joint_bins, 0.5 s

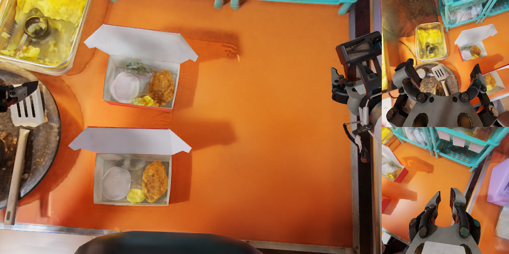R joints -63 -53 92 -114 -42 -8 76, 514 -279 240, 73 31 -61, 42 -91 3, 22. L joints 80 -52 -111 -125 36 -6 -75, 457 337 279, 78 -23 -58, -29 -96 -1, 121. Camera 193 -18 1021, 24 2 -97, 7 -100 0

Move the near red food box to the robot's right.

117 145 101 101 134 135 120 35 128 128 128 128 128 128 128 255
